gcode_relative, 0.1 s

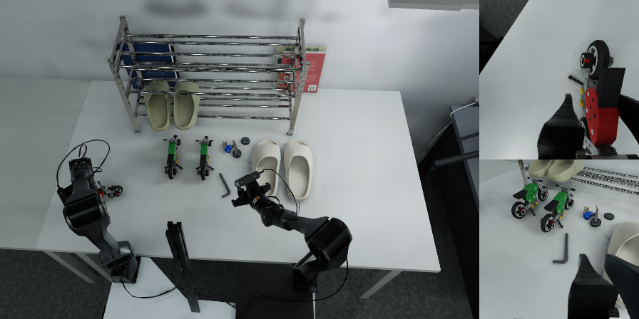R 272 -81 118, 71 44 -55, 53 -85 1, 27. L 208 459 73, -7 16 -98, 78 62 5, 60. Camera -349 -123 1351, 51 4 -86, 6 -100 -1

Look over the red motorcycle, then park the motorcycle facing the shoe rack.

T1 G91 G1 X0.0 Y0.0 Z0.0 A0.0 B0.0 C0.0 S26.9
T2 G91 G1 X-0.9 Y-0.4 Z9.4 A-1.1 B-2.3 C-0.2 S60.3
